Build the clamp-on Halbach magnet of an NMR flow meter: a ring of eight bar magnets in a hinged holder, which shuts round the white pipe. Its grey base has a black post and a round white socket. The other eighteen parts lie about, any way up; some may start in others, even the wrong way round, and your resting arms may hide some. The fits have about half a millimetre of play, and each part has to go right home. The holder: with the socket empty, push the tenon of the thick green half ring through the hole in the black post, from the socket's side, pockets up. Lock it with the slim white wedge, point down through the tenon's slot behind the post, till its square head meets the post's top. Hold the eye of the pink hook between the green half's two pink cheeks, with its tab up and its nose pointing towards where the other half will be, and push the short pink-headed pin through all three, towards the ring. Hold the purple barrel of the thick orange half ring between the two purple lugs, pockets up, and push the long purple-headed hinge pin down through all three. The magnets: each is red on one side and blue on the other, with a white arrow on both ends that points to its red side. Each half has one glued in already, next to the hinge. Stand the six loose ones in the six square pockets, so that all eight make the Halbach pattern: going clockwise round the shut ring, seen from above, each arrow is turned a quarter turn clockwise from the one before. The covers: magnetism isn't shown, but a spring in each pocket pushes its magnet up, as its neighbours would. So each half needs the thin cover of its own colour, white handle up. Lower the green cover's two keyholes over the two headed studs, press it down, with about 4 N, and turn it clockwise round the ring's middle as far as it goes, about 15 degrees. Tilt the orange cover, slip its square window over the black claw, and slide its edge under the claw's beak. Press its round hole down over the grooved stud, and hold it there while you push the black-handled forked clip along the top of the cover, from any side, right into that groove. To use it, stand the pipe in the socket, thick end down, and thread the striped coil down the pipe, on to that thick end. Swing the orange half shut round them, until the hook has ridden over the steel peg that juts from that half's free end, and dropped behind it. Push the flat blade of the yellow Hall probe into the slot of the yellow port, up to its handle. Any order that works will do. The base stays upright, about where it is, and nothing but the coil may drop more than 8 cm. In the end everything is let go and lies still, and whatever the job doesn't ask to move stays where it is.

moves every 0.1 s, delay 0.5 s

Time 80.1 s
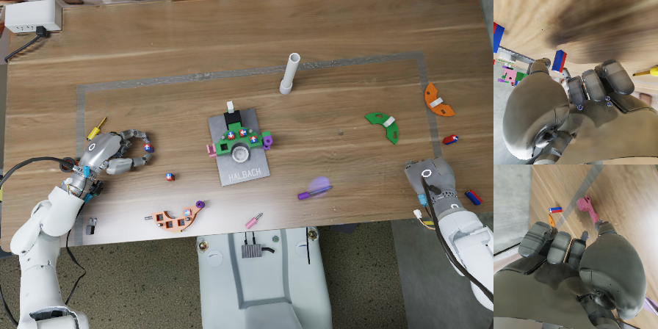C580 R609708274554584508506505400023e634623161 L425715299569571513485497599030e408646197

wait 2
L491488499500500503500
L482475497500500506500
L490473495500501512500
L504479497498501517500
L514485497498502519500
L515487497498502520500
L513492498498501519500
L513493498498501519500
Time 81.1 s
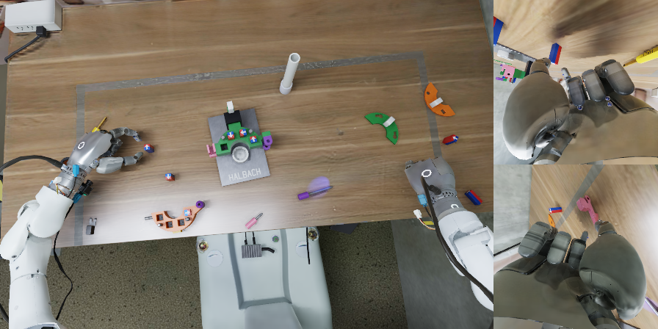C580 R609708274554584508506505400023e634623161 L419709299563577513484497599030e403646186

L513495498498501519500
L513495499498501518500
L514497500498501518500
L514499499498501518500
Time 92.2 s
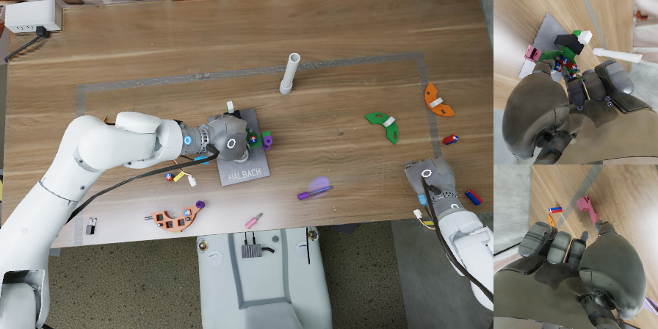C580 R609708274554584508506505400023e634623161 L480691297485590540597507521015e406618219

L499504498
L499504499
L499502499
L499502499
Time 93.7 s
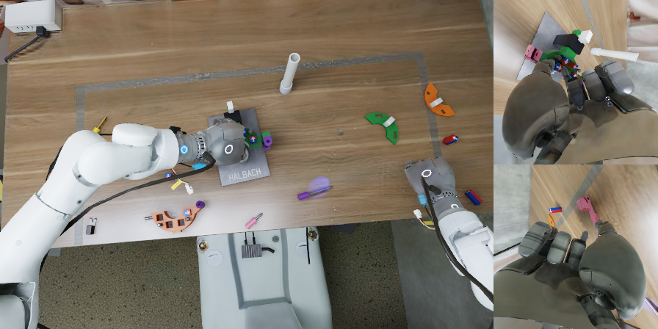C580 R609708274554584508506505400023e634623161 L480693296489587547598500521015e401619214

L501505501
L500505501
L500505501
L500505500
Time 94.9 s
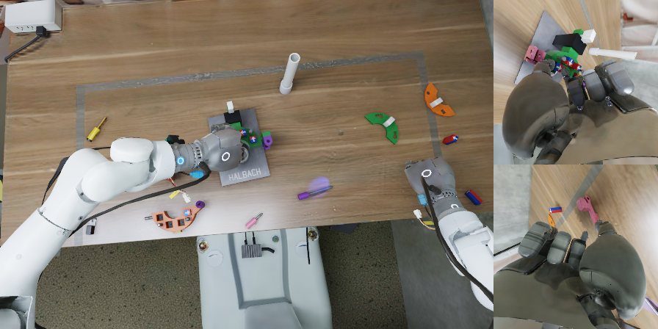C580 R609708274554584508506505400023e634623161 L480697296492585551598496521015e399622210

L501498499500500500512
L500497500
L500497500
L501496501
L501496500
L501497500
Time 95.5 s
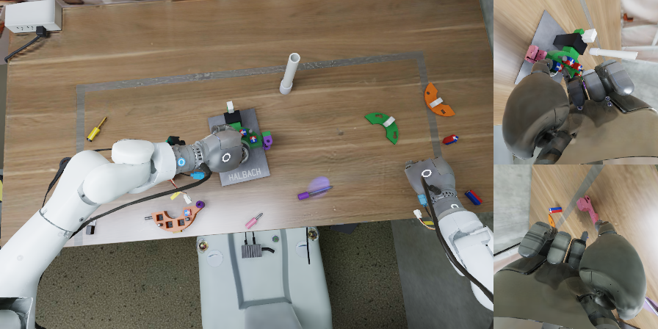C580 R609708274554584508506505400023e634623161 L480697295492585552598497521024e399622210

L501498500
hold
hold
hold
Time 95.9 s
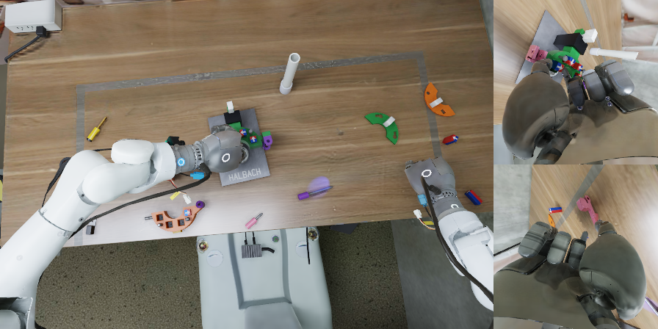C580 R609708274554584508506505400023e634623161 L480697295492585551598497521024e398622209

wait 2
L502486491
L504471482500499499500
L510479483500492495500
L514496487499486491500
L516512484497484490500
L517515484497483490500
L518514485497483489500
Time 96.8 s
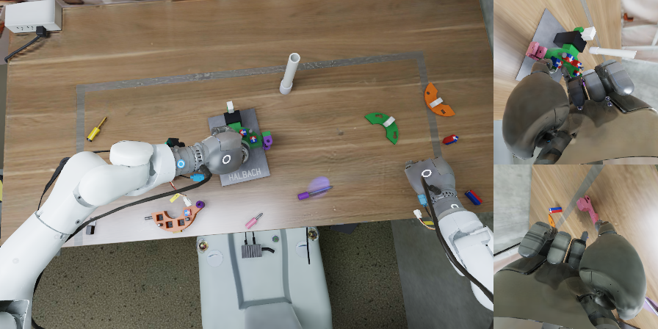C580 R609708274554584508506505400023e634623161 L481691291492586550597496522024e397622207

L519514484496483489500
L518514484496483489500
L519513485497483489500
L518514484496484489505
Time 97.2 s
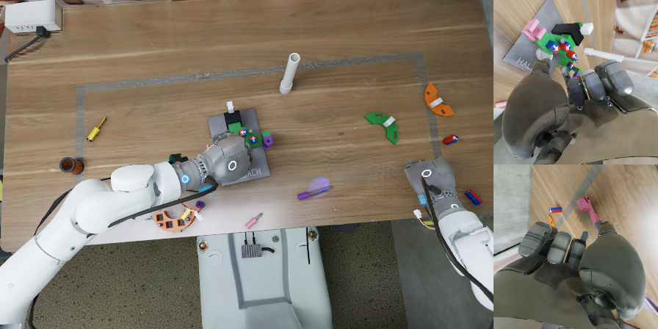C580 R609708274554584508506505400023e634623161 L486691288492588547588484544024e393625199

L520513483496484489505
L519513483497483489500
L519513482496483488500
L518514480495484488500
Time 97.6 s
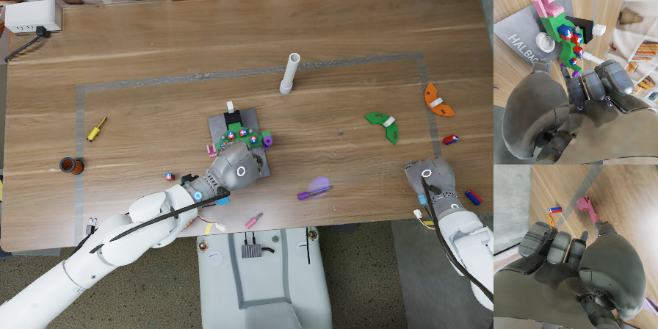C580 R609708274554584508506505400023e634623161 L492695283494590542571474565024e394632191

L516513482496484488500
L514513481496483488500
L512513479495483488500
L510512478495484487500
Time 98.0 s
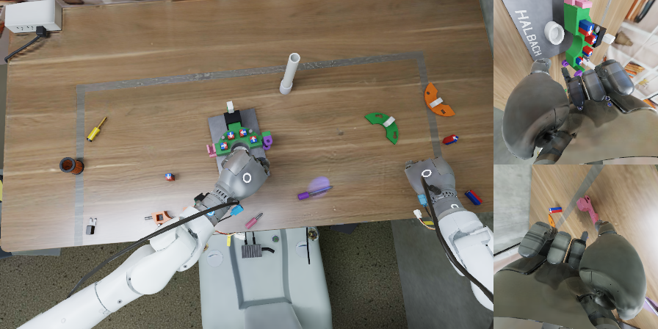C580 R609708274554584508506505400023e634623161 L497698280498592539552468579028e397640186

L507512479496484488500
L504511479496483488500e524522468
L503511478496483487500e525520467
L498511478496483487500
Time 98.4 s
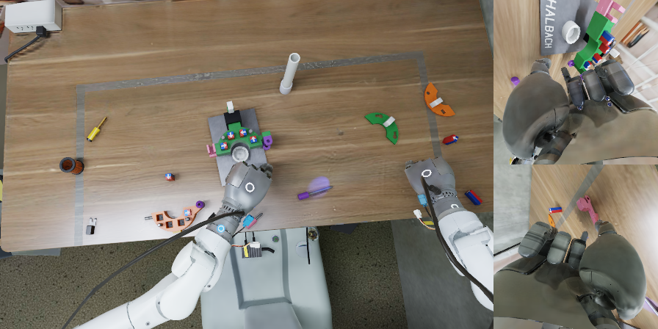C580 R609708274554584508506505400023e634623161 L502702274504594534522466591028e405652177

L494509478496483488500
L492508477496483488500
L491507477496484487500
L489506476496484487500
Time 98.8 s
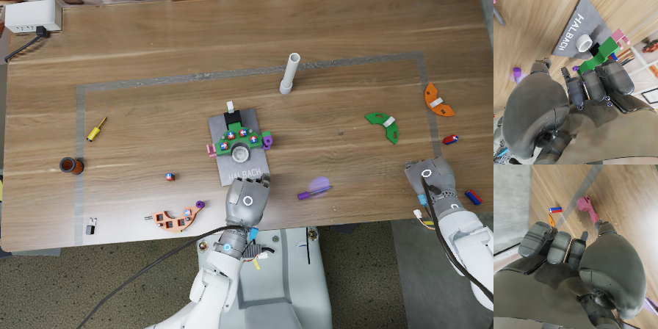C580 R609708274554584508506505400023e634623161 L504705268512594532499468595028e412659168

L487505477497483488500
L493503485498490493500e517501470
L494503486498491493500e517500470
L491503487498489492500
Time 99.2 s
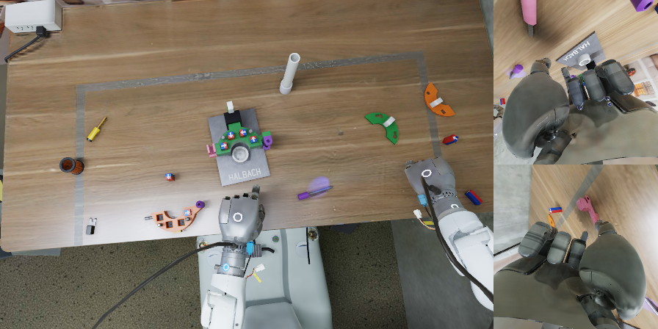C580 R609708274554584508506505400023e634623161 L500708259522592531468476592028e420664154

L491504485497489492500
L495502491498494496500
L496501494499495497500e514497480
L496501494499494496500e516496477
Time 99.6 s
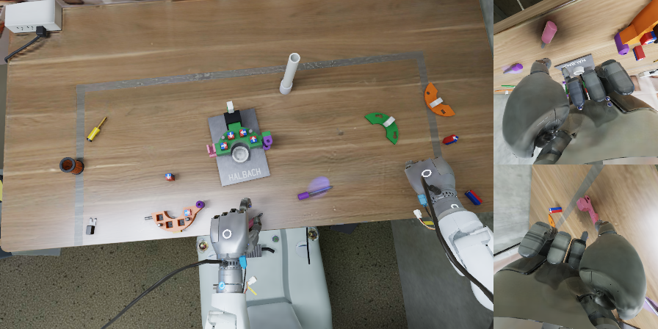C580 R609708274554584508506505400023e634623161 L497709253528590533451484586028e426664143

L495504491498494496500
L494504492499494496500
L495502493499495496500
L495501492499495496500
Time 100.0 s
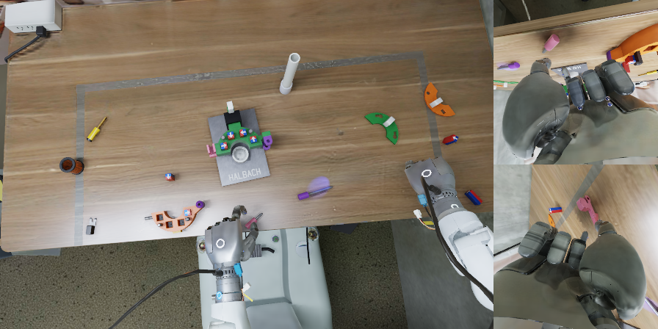C580 R609708274554584508506505400023e634623161 L495709250531589534442490580028e430664135

L496500495500496497500e512496485
L499500497e510497489
L499501498
L499502499
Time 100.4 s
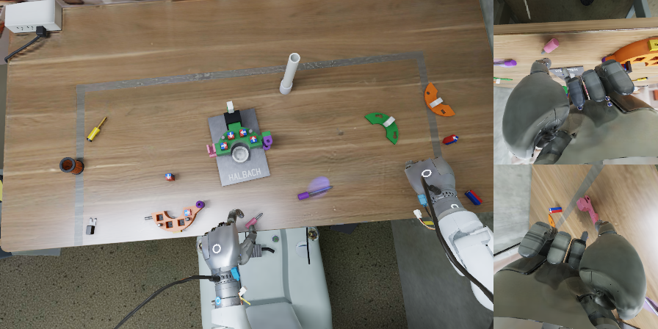C580 R609708274554584508506505400023e634623161 L493711246534587535435495576028e435663128

hold
hold
hold
hold
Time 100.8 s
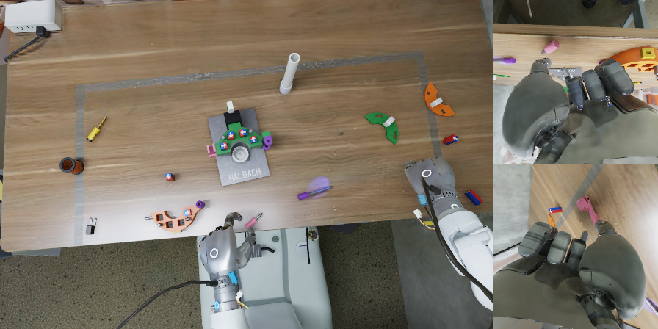C580 R609708274554584508506505400023e634623161 L492710245536586536433497574028e437661125

hold
L504509498
L507515497
L509518495
L506513497
L505511500
L504509502
L503508503
L503506503
